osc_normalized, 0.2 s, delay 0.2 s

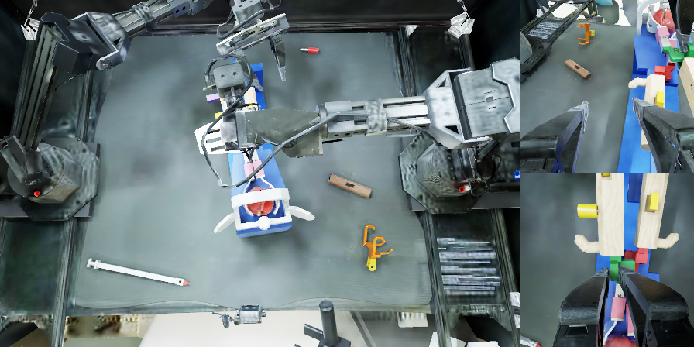R 38 18 184, 32 11 -94, 25 -97 -3, 8. L 164 -50 183, -85 -39 -36, -39 92 -8, 44. Camera -198 -18 812, 25 -1 -97, -2 -100 1

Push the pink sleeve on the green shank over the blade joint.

[0.000, -0.016, -0.014, -0.003, -0.002, 0.000, 1.00, 0.000, 0.000, 0.000, 0.000, 0.000, 0.000, -0.48]
